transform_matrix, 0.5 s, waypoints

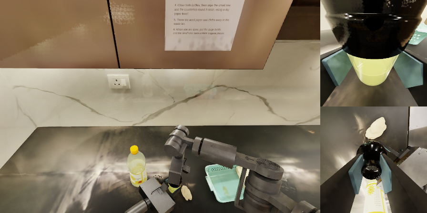R 429 -71 126, 0 0 -100, -97 26 0, 25. L 422 -61 46, 61 -75 -26, -77 -63 1, 61. Base. Camera 69 1 794, 79 0 -61, 0 -100 0
right matrix: -0.262 -0.965 -0.003 0.429 -0.965 0.262 0.001 -0.071 0.000 0.003 -1.000 0.126; gripper: 0.025
left matrix: 0.175 -0.774 0.609 0.422 -0.194 -0.633 -0.749 -0.061 0.965 0.013 -0.261 0.046; gripper: 0.061
base: 0.000 0.000 0.000

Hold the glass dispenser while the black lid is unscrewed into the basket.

right matrix: -0.118 -0.993 -0.002 0.429 -0.993 0.118 -0.002 -0.071 0.002 0.002 -1.000 0.129; gripper: 0.000
left matrix: 0.164 -0.776 0.608 0.422 -0.198 -0.630 -0.751 -0.062 0.966 0.003 -0.257 0.046; gripper: 0.019
